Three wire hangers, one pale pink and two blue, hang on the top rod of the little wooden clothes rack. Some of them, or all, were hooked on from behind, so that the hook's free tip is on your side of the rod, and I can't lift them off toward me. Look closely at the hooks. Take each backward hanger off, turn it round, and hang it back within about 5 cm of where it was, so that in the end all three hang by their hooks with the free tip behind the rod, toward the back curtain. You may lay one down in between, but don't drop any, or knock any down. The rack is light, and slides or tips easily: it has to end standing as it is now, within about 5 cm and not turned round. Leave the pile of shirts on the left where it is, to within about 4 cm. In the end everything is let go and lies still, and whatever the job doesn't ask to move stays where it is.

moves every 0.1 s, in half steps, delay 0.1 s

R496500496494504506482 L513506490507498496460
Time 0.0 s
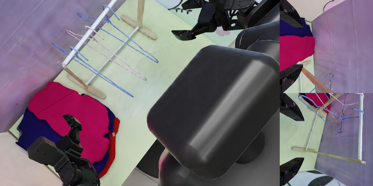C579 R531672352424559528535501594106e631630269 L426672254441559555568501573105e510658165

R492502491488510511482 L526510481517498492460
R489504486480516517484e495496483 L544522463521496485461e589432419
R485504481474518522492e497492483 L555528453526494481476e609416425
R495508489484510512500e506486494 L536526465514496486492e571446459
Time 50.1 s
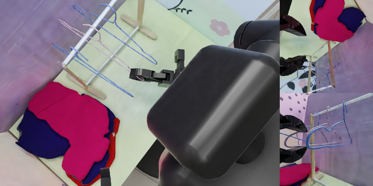C579 R490687304402486511487599506046e623645285 L473665218480559578511422562062e517556134

R499506499
Re500502511
Re500500511
hold
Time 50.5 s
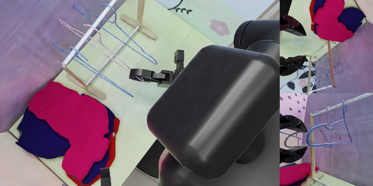C579 R490688304402486511487599506046e622646286 L473665218480559578511422562062e517556134

hold
hold
hold
R500502500500500500540
R500502500500500500540
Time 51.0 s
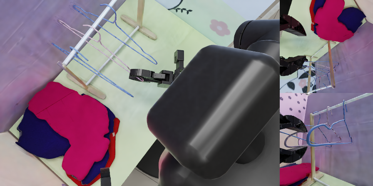C579 R490688304402486511486599506047e622646287 L473665218480559578511422562062e517556134

R517504500500500500540
R532506502499498499523
R552512499499498496510
R564510494499498493500
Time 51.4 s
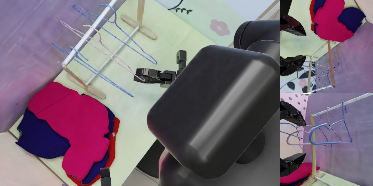C579 R494689304402486510487599505086e624644287 L473665218480559578511422562062e517556134

R558498474496496490500
R549486461493494487500
R526472450493494484500
R511466445492494483500
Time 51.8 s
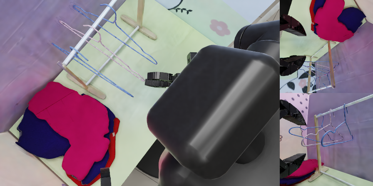C579 R504688298400494507494600501087e632635288 L473665218480559578511422562062e517556134

R485460447492494486500
R470464451492494486500
R452466468493494490500
R441472482494496491500e483522480
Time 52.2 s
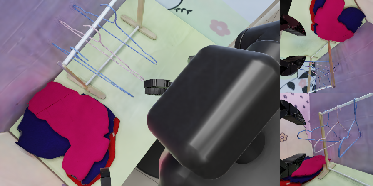C579 R501682288400506503506600496087e635629286 L473665218480559578511422562062e517556134

R436478495e473536478
R445482500500498500500
R455490502
R473492504
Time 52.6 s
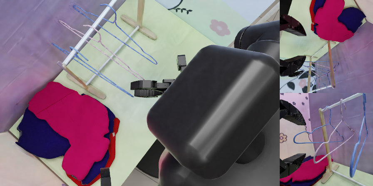C579 R490679287401510501510599494087e632635284 L473665218480559578511422562062e517556134

R477496500
R477500497499500499500
R477498497
R482498498
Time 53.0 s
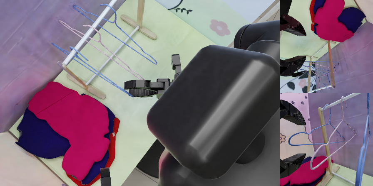C579 R485679287401510500510599494087e629638283 L473665218480559578511422562062e517556134

R486500500
R489500500
R489500500
R487500498
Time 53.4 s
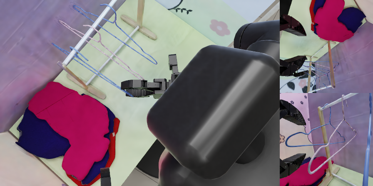C579 R483678286401510500510599494087e627641283 L473665218480559578511422562062e517556134

R487500498500500497500
R490500498
R494496500
hold
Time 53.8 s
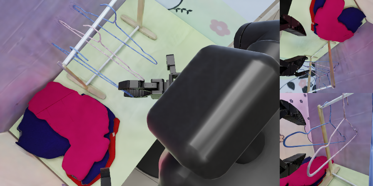C579 R481679286401512500512599494087e626642282 L473665218480559578511422562062e517556134

hold
hold
R503496503501498501460
R506494503501498501460
R506496506500500500460
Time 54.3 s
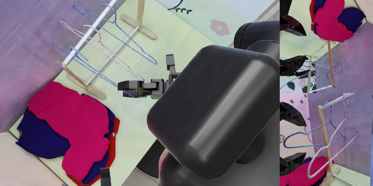C579 R481678286401511500511599494073e626642282 L473665218480559578511422562062e517556134

R504500504500500500460
R503502503500500500460
R503502503500500500460
R501490501500500497460
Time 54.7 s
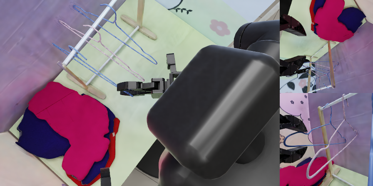C579 R481677286401511499511599494046e626641283 L473665218480559578511422562062e517556134

R501478501500500497460
R501458501496500496490
R504446501494500491490
R500434503493500490490
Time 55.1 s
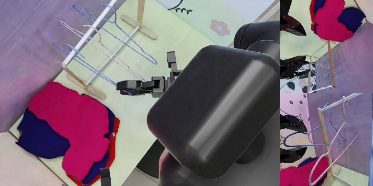C579 R481672286401515499515599492046e627640283 L473665218480559578511422562062e517556134

R494432506490502487490
R494456506494502494490
R497478503
hold
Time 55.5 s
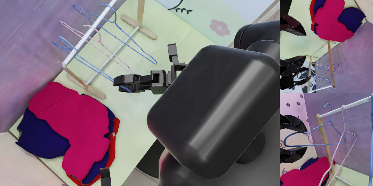C579 R481663287402521499521597488046e629638282 L473665218480559578511422562062e517556134

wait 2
R493490504496498496490
R489478508494498491490
R480468517496500493490
R477474517494502491490
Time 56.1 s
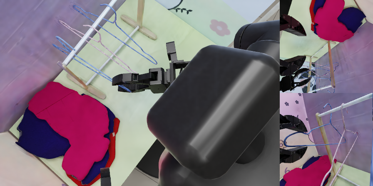C579 R480661287403526497526595485046e627640283 L473665218480559578511422562062e517556134

R477486517493502490490
R480492514492500491490
R486506511494500494490
R490518510496500496490
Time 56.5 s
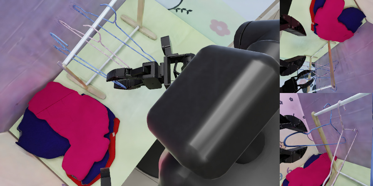C579 R476660289406532495533592479046e622645283 L473665218480559578511422562062e517556134

R499538504e501502518
R506544503e508496517
R514560492504500501490
R519570488507500507490
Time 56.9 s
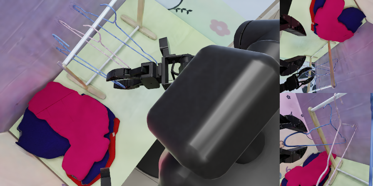C579 R476666290406532496533592478046e622646285 L473665218480559578511422562062e517556134

R516554490
R516554490506498506490
R516556490511500517490
R520562489510498510490
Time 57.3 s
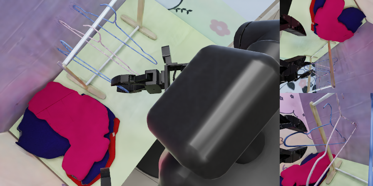C579 R478676289403525498525595483046e625643285 L473665218480559578511422562062e517556134

R537548484508494500490
R554534484511492497490
R541526488507494496490
R543524489509494497490
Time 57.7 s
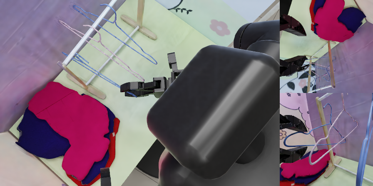C579 R485684286403523496523597490046e628639287 L473665218480559578511422562062e517556134

R554524487513492499490
R544526488509494494490
R544522485509494494490
R554520481513492496490
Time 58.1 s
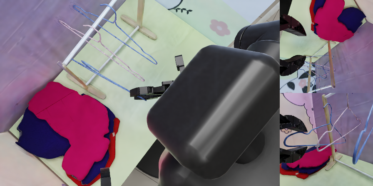C579 R494688283403525493525597497046e633634289 L473665218480559578511422562062e517556134

R541518485507494496490
R543518484507496496490e516470490
R554516478514494497490e520462486
R541518482509496494490
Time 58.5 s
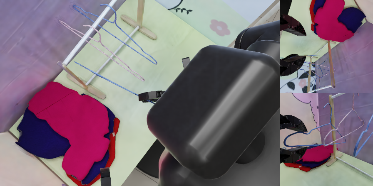C579 R503691279404526490526596506046e636628289 L473665218480559578511422562062e517556134

R541516482509496494490
R553516477513494496490
R568522467514492495490
R568524464514490495490
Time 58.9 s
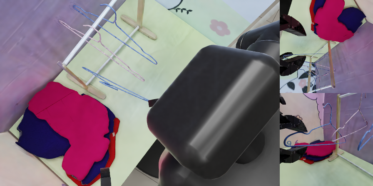C579 R512694275405530489528595515046e640621288 L473665218480559578511422562062e517556134

R543514475509494497490
R540514472513492496490e507478485
R547516465520486498490
R542522463524482499490
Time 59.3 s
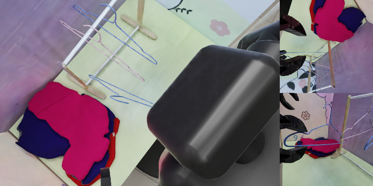C579 R522697269407533486528592527046e642616287 L473665218480559578511422562062e517556134

R522520465527478502490
R493514470527478508490
R474510476527476510490
R458506482525476512490
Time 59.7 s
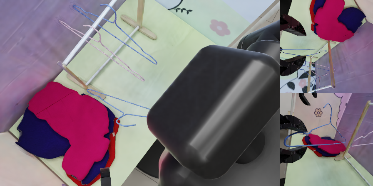C579 R525701261409534478520585548046e641617286 L473665218480559578511422562062e517556134

R452504485525476512490
R448504486525476515490
R448504486525476515490e474550505
R445504486525478515490e472552505
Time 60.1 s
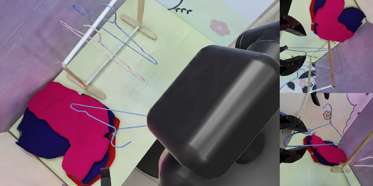C579 R516702258411531468503576565046e637626289 L473665218480559578511422562062e517556134

R444502488524478516490
R444502488524478519490
R445502489522480517490
R462500492514488512490
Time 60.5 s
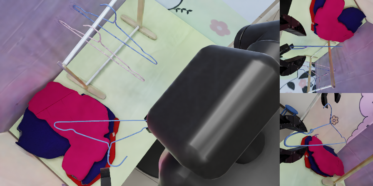C579 R506703255413528459484563576046e632635291 L473665218480559578511422562062e517556134

R480482486506494506490
R493468473
R493462470
R495466472
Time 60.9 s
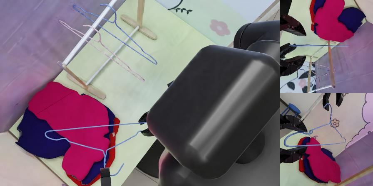C579 R501699251414526456478559578046e630638291 L473665218480559578511422562062e517556134

R499480484
R500492494
hold
hold
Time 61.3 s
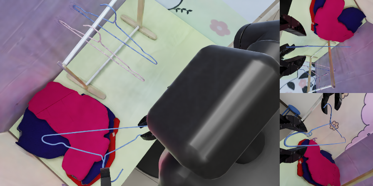C579 R501696248414526456478559578046e630637290 L473665218480559578511422562062e517556134

hold
L500500500500500500460
L501500499500500500460
L501500499500500500460
L501500499500500500465
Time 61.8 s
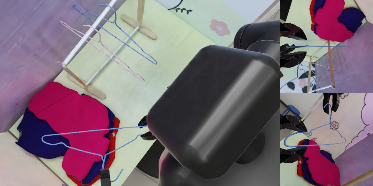C579 R501696248414526456478559578046e630637290 L473665218480559578511422562030e517556134

L500500500500500500476
L500500500500500500489
hold
hold
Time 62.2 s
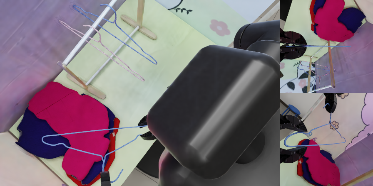C579 R501696248414526456478559578046e630637290 L473665218480559578511422562004e517556134

R499500499499502499540
R500500497499502499540 L500500500500502503497
R499500496499500499540 L500498500495516521497
R499498496499500499540 L499498501492528538497
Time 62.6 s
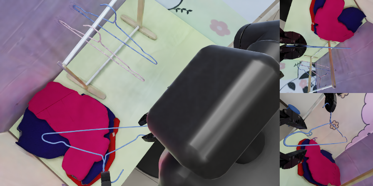C579 R501696248414527456479559578072e630637290 L474666217480559578516423562004e518556134

R497498497497502500526 L497498503486544561497
R496498499499502501517 L499496504482556576497
R496500496500502500507 L497494506482560582497e575542506
R497500497 L497494506482562585497e568548504
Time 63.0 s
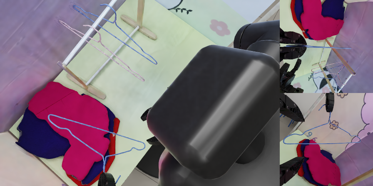C579 R501696248414526457480560577104e630637290 L474666217481560578567450555004e527560134

R497500497497500500500 L493496504482564587497
R497500497 L497498503482564587497
L496500501482564587497
R497500497499502499500 L494500500480562586497
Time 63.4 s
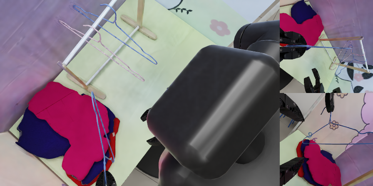C579 R501696247414526457479561577105e630637289 L474666218481559578598512515004e537570134

R497500497 L494498500479564587497
R497500497 L494496500480564589497
R497500497497502500500 L493498498480564589497e516546499
L492498500479562587497e517546503
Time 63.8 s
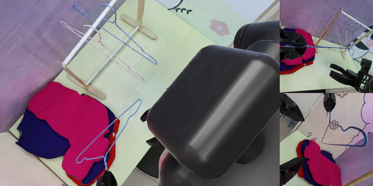C579 R500696247414526457480561577105e630638289 L474666218481559579567566467004e542580134

R499500496 L494496500480560580497
L494492503483556575497
R497500497499502499500 L493494504486542558497
L493494504491530542497
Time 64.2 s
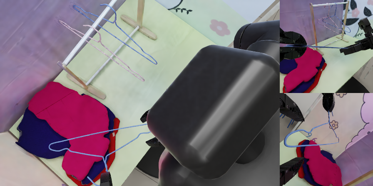C579 R500696246413526457481562576105e630638288 L474666217481559578506580440004e547589136

L496494504497516523497e506504503
L497496503500504508497e499490499
L503500503
L503500503
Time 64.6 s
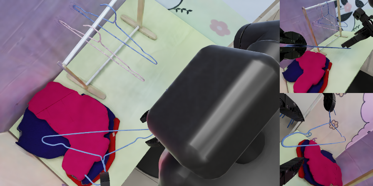C579 R500696246413526458482562576105e630638288 L473666217480559578488578439004e549591138

hold
hold
R504500499499502501460
R509500497499502501460
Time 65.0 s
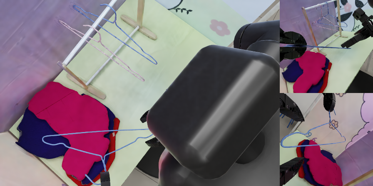C579 R500696246413526458482562576103e630638287 L473666217480559578488578439004e549591138

R511502495499502501460
R506502497500500500460
R503502497500500500460
R500500500500500500460
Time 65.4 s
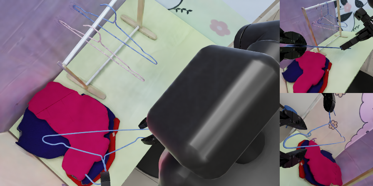C579 R501696246412525459483563576056e630637287 L473666217480559579488578439004e549591138

R501498499500500500460
R500496497499498501460
R500496497500498503460
R500496497500498503460
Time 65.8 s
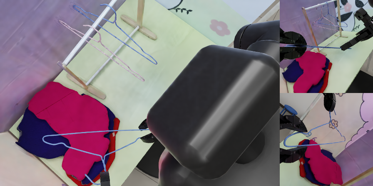C579 R501697246412526459483563576046e631637287 L473665217480559578488578439004e549591138

R500496497
R500496497
R500496497
R500496497 L503500500500500500540
R500496497 L503500500500500500540
L500500500499500499540e490484493
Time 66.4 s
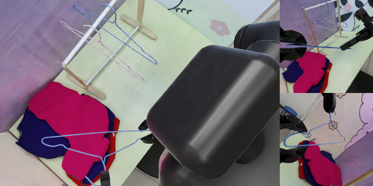C579 R501696245413524458481563575046e630637287 L473665218480558579488578439019e549591138

R501508507 L499500499499500499534e486480491
R508520511497504497490 L501500499500500500522
R515530519494506497490 L500500500500500500513
R528544523490506496490 L499500501500500500505e489482494
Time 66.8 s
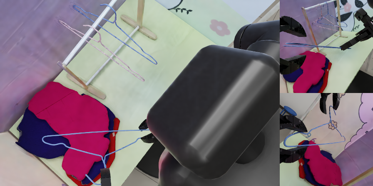C579 R502697246412524459482564575046e630637287 L473665217480559578488578438059e548589137

R536552526489506494490 Le486478491
R546554525486508494490
R551548523482510495490
R555542519475514497490
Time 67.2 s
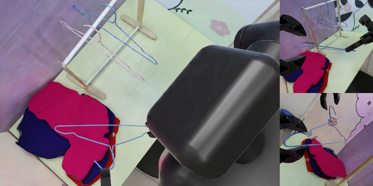C579 R509706251411522460487571569046e631636286 L473665217480559578488578439062e547587136

R556534518472518500490
R555524511470520501490 Le486478494
R548518506470522498490 Le486476494
R544506516472524497490 L504502499
